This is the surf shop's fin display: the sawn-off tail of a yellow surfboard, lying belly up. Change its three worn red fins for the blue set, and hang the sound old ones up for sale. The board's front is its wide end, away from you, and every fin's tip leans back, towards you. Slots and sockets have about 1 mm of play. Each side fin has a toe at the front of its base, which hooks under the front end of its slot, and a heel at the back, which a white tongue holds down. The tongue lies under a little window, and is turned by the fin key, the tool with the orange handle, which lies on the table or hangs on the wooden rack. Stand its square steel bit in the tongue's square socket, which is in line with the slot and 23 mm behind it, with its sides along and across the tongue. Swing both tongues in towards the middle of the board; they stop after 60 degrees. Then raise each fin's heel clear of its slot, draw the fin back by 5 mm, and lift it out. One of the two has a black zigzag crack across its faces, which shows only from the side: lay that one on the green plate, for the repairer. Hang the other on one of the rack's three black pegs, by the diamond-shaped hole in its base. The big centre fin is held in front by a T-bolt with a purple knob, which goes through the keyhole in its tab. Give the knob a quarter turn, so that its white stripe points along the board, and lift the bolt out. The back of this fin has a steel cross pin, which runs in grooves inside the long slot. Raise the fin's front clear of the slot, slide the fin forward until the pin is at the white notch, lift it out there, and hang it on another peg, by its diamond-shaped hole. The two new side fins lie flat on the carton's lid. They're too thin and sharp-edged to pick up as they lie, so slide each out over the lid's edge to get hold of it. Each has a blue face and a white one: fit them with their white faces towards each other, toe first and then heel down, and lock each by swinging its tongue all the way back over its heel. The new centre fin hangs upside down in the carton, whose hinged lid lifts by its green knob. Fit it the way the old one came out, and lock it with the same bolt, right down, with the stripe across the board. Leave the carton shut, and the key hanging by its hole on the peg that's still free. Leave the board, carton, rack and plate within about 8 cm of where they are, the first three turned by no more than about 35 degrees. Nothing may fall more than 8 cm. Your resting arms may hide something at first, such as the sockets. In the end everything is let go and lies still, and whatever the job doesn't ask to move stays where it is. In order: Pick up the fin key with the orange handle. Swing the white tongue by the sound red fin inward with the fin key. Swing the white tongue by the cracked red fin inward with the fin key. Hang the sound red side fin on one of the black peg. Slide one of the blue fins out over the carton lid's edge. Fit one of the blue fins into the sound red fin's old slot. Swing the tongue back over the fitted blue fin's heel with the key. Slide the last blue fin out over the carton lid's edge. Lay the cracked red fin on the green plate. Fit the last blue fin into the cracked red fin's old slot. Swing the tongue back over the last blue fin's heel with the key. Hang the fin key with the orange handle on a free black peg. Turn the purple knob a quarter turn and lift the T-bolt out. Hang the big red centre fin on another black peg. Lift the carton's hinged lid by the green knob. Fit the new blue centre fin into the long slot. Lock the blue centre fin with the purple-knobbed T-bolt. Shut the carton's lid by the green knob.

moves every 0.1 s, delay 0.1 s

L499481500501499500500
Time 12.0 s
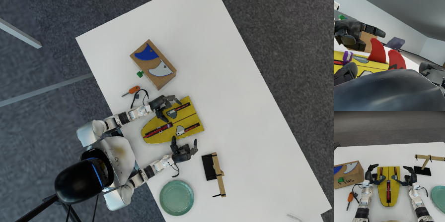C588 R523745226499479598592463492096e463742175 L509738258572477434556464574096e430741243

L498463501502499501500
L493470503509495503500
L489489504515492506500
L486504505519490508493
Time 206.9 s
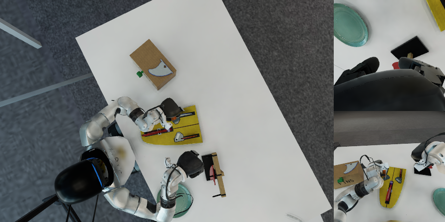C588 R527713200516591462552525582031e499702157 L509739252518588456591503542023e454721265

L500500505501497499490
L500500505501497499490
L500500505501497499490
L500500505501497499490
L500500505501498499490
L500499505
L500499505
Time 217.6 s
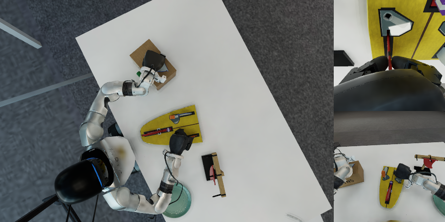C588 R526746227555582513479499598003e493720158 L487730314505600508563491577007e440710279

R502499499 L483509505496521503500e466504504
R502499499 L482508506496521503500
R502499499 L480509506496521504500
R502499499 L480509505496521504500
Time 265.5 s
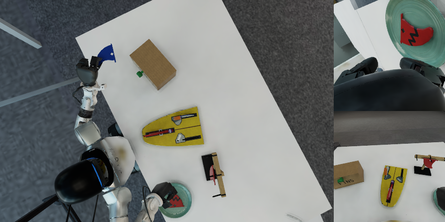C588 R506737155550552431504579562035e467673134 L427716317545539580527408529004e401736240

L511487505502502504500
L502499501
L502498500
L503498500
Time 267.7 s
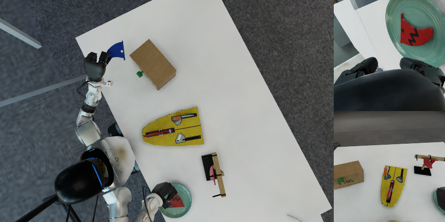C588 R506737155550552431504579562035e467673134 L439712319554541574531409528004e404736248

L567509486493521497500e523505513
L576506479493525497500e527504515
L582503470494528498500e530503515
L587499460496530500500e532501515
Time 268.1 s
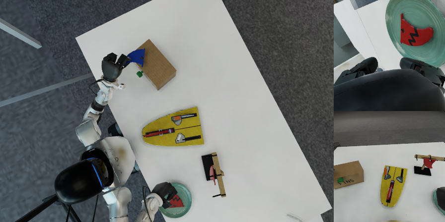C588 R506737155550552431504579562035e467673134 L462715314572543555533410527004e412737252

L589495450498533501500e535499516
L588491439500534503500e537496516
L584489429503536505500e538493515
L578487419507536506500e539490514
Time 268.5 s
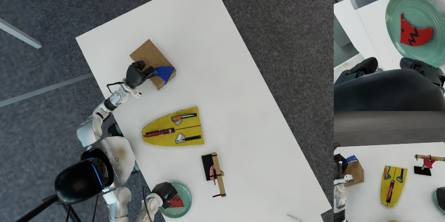C588 R506737155550552431504579562035e467673134 L491713298587544523541410516004e424737258

L569487413511536508500e540487513
L559489408514535509500e540484511
L548492406518534511500e539480510
L538497407521532511500e538477509
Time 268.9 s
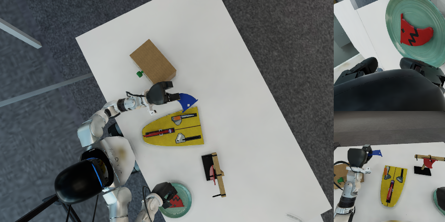C588 R506737155550552431504579562035e467673134 L515708269586551491550414486004e437732262

L528502412525529511500e536475507
L519508419527526511500e534473505
L511513429530523511500e531472503
L506517440532519510500e528471502
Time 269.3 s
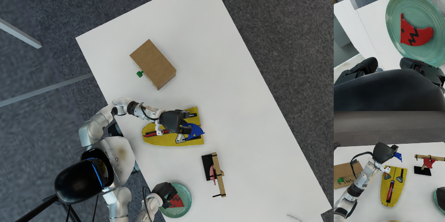C588 R506737155550552431504579562035e467673134 L525708240572566480548431446004e449724265

L503520452532516509500e526470501
L502522464532512508500e523470500
L501522476532509507500e520470499
L501520486531507505500e517471498
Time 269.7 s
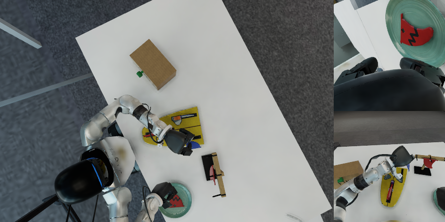C588 R506737155550552431504579562035e467673134 L525716223560580495541463416004e458714266

L502516495529505503500e514473498
L504513501527503502500e512475497
L505508505524501501500e510477496
L506504508521500499500e509479497
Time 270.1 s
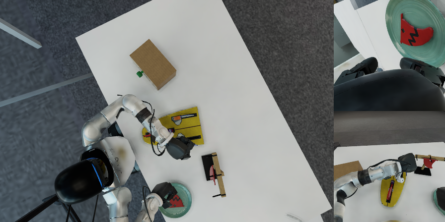C588 R506737155550552431504579562035e467673134 L525724221555582518536496407004e462706265

L506500509517499498500e506482497
L506497509513499498500e505486498
L507493506508499497500e504490498
L507491504505499496500e503492498
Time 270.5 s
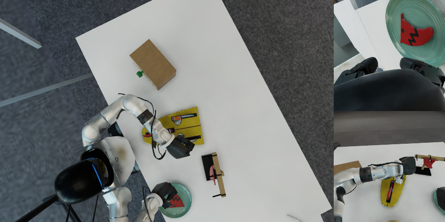C588 R506737155550552431504579562035e467673134 L525727223553578532535514407004e464701265

L507489502502499496500
L507487501501499496500
L507486501501499496500
L507486500500499496500
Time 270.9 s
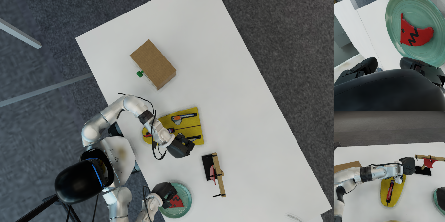C588 R506737155550552431504579562035e467673134 L525728224553578534535517408004e464701265

L506487500500499496500
L506487500500499496500
L506487500500499496500
L506487500500499496500
L506487500500499496500
L505489500500499496500
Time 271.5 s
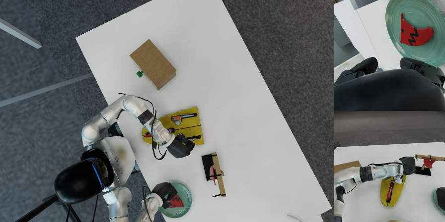C588 R506737155550552431504579562035e467673134 L525727224553577535535517408004e465700265

L505490500500500497500
L505490500500500497500
L505490500500500497500
L504490500500500497500
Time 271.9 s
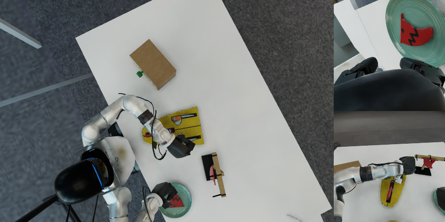C588 R506737155550552431504579562035e467673134 L525727224554577535535517408004e465700265

L504490500500500497500
L504490500500500497500
L504491499
L504491499
L504493500
L504493500
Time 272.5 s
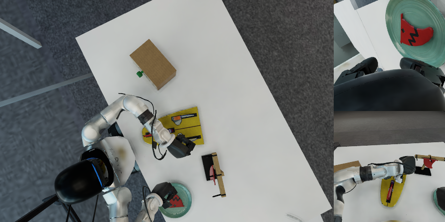C588 R506737155550552431504579562035e467673134 L526727224554577535535516408004e465700265

L503493500
L503493499
L503493499
L503493499
L503493499
L503494499
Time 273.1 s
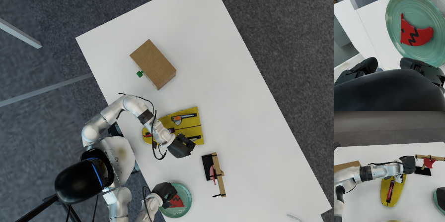C588 R506737155550552431504579562035e467673134 L526726224554576534535516408004e465700265

L502496500
L501497500
L501497500
L501498500
L501498500
L501498500
L501498500
L501498500
L501498500
hold
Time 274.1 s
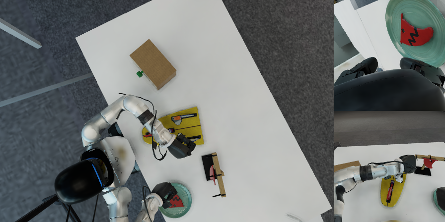C588 R506737155550552431504579562035e467673134 L526725224555576535536516408004e465699264

hold
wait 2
L500509500
L500517500
L500517500
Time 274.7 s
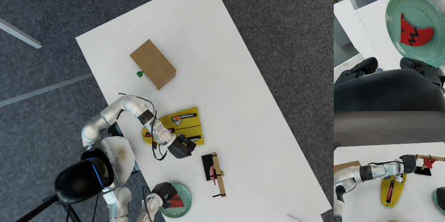C588 R506737155550552431504579562035e467673134 L527726224556575534536515408004e465700264

L499518501
L499517501
L499517500
L499514500
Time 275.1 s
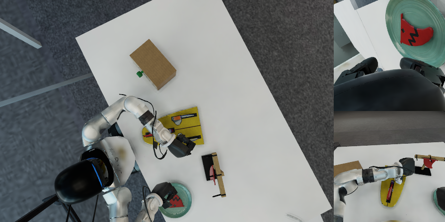C588 R506737155550552431504579562035e467673134 L527731224556575534536515408004e465703264

L499512500
L498513501
L498510500
L498510500
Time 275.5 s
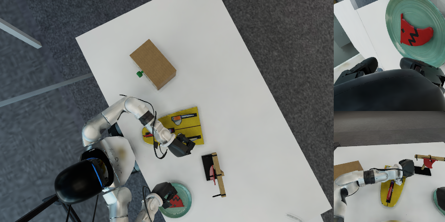C588 R506737155550552431504579562035e467673134 L527734224556575535536515408004e464705263

L498511499
L498511500
L498508500
L499505500
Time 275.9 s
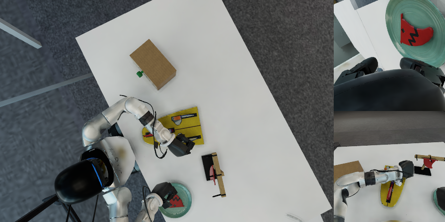C588 R506737155550552431504579562035e467673134 L527736224556575535536515408004e464706263

L498504500
L498505500
L498504500
L498504499
L498505500
L498505500
L498504500
L498504500
L498504500
L498504500
L498504500
L498504500
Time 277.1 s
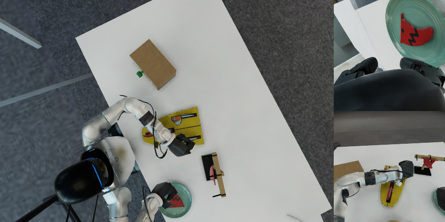C588 R506737155550552431504579562035e467673134 L527736224556575535536516408004e464706263

L498503500
hold
hold
hold
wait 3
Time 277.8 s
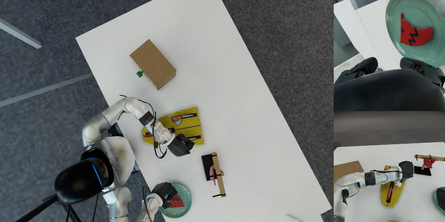C588 R506737155550552431504579562036e467673134 L526737224556576534536516408004e464706263

L501502500
L502504500500500501500
L503506500
L503507499500500502500
L501506498
L500505498
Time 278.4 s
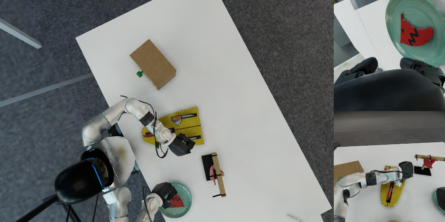C588 R506737155550552431504579562036e467673134 L527739224555576535536516408004e465707262

L500505499
L500506499
L500505499
L500504499
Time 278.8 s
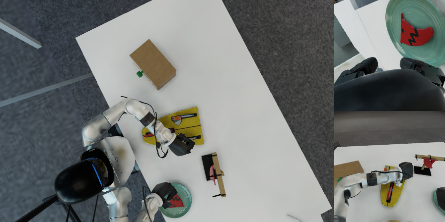C588 R506737155550552431504579562036e467673134 L527740224554577535536516408004e465708261

L500503500
hold
hold
hold
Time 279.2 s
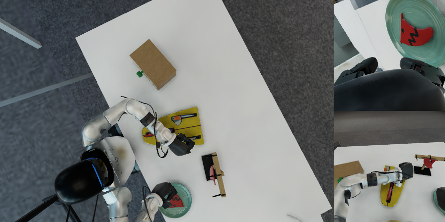C588 R506737155550552431504579562036e467673134 L527741224554577535536516408004e465708261

hold
hold
L502502500500500502500
L504503501499500505500
L505504501499500507500
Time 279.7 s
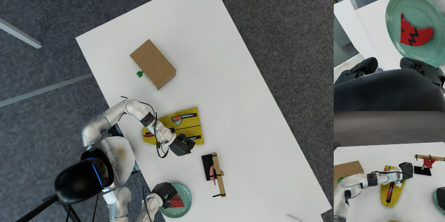C588 R506737155550552431504579562036e467673134 L528741224554577534536516408004e465708261

L505504502499500507500
L505504502499500507500
L505504504499499506500
L505504505500498505500
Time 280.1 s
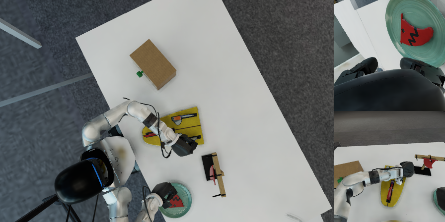C588 R506737155550552431504579562036e467673134 L530741223551580532533516407003e467706259

L505504505500498504500
L505504505501498504500
L504504505501498503500
L502505505
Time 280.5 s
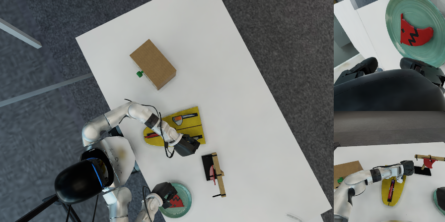C588 R506737155550552431504579562036e467673134 L532741223549581531533516407003e468706257

L501505504501498500500
L498506504501497498500
L496507503502496496500
L494508504503500495500
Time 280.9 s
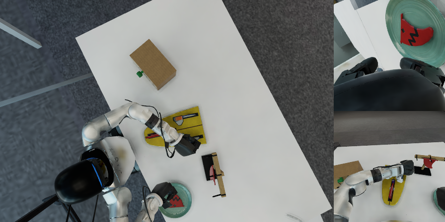C588 R506737155550552431504579562036e467673134 L533741223551580532535515407003e468706257

L494508505503503495500
L494509504503502495500
L493510503503499496500
L493511502504497496500
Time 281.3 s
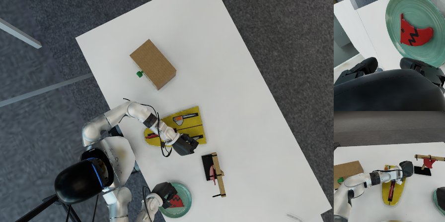C588 R506737155550552431504579562036e467673134 L532741223559575532535512407003e466709258

L492512502504497497500
L491513501504499497500
L490514501503501497500
L491514501503502500500
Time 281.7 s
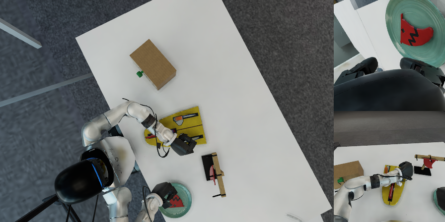C588 R506737155550552431504579562036e467673134 L532741224564569535539510409003e465711259

L492514501503501503500
L493515501503501505500
L493515501502500506500
L493515501502500506500
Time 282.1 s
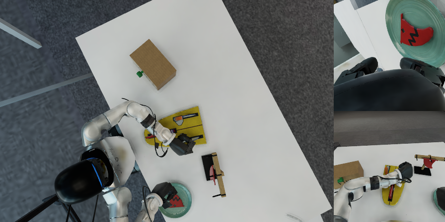C588 R506737155550552431504579562036e467673134 L531741224568565535539509408003e464712259

L493515501502500506500
L493515501502501506500
L493515501502501506500
L493515501502501506500
L493515501502500506500
L493515501502500506500
L493515501502500506500
L493515501502500506500
L494512501502500506500
L496510501501500506500
L497508502500500506500
L498505502498500505500
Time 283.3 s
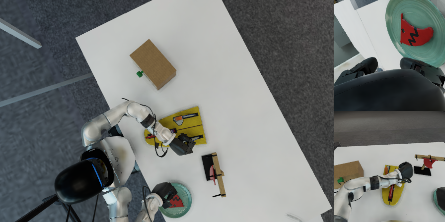C588 R506737155550552431504579562036e467673134 L531741224567565535539509408003e464712259

L499503502498500505500
L500501502498500504500
L501499502498500503500
L502497503497499502500
